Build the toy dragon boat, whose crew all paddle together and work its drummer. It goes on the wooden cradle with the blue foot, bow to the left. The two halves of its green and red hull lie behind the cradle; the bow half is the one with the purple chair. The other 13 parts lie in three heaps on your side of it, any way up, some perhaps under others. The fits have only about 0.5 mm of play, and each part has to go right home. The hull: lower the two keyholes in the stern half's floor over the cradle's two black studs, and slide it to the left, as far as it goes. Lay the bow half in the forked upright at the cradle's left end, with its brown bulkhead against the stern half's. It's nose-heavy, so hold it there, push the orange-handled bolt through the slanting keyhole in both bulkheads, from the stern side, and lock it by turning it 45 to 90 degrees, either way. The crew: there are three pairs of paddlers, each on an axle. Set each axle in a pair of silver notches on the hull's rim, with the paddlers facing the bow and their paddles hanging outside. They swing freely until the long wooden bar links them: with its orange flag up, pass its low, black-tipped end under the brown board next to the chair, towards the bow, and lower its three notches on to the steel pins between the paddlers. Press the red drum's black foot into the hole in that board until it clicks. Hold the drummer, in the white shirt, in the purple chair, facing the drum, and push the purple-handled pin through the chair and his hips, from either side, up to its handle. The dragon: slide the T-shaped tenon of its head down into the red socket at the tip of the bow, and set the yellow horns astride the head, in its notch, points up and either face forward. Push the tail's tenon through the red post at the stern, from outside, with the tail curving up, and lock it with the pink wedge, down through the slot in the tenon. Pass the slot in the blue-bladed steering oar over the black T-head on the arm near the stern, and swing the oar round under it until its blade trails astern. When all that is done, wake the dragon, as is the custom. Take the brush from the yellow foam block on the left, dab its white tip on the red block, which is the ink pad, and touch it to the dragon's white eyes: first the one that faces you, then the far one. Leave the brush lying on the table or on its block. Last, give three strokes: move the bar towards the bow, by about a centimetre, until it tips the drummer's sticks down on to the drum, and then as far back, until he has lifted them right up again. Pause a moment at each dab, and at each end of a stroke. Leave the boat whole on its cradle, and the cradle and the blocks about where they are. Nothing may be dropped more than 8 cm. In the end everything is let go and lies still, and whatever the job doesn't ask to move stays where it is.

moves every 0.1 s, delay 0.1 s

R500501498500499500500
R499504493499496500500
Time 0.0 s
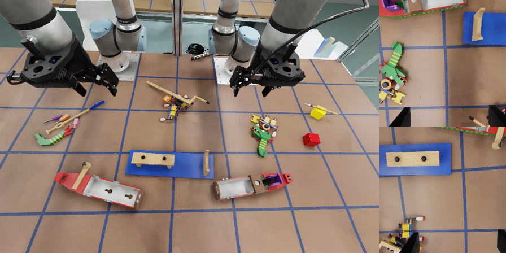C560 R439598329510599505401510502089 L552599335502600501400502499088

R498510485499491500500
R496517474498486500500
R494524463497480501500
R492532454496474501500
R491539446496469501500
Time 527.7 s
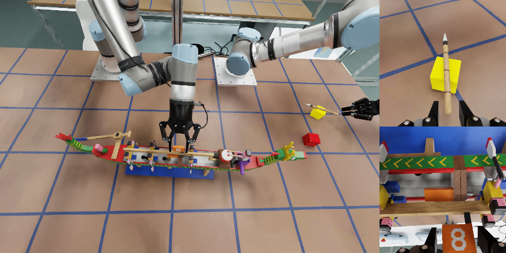C560 R497631298497571430600500496050 L707658368435571526537501593025

hold
R500498502
R500497504
R500493508
R500490512
R501488516
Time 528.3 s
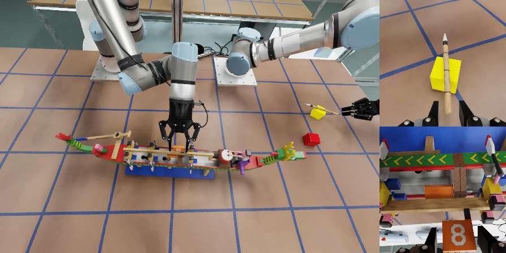C560 R497630299497571430600500496050 L707658368435571526537501593025

R501486517
R501488515
R501488515
R500487516
R500486517
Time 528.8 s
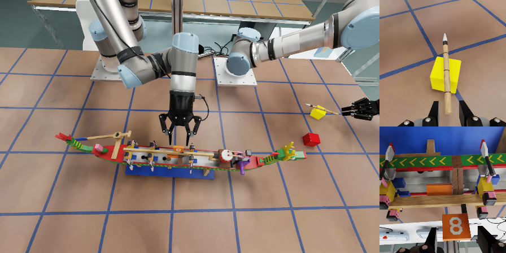C560 R498625303497571430600500496050 L707658368435571526537501593025

R500485518
R501488515
R501492511
R501496507
R500499504
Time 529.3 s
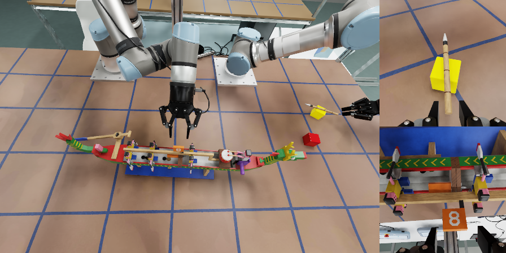C560 R498621307497571430600500496050 L707658368435571526537501593025

R500501503
R500502502
R500502501
hold
hold
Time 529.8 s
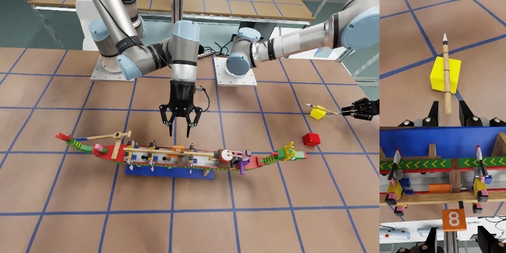C560 R498621308497571430600500496050 L707658368435571526537501593025

hold
hold
hold
hold
hold
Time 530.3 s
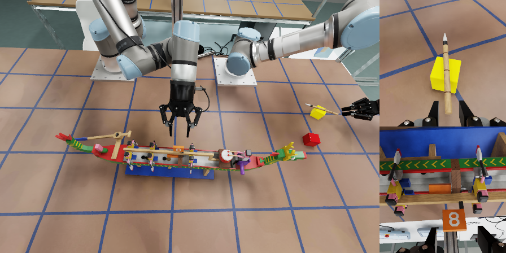C560 R498621308497571430600500496050 L707658368435571526537501593025

hold
hold
hold
hold
hold
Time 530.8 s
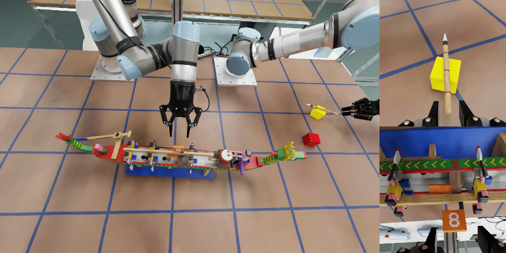C560 R498622308497571430600500496050 L707658368435571526537501593025

done
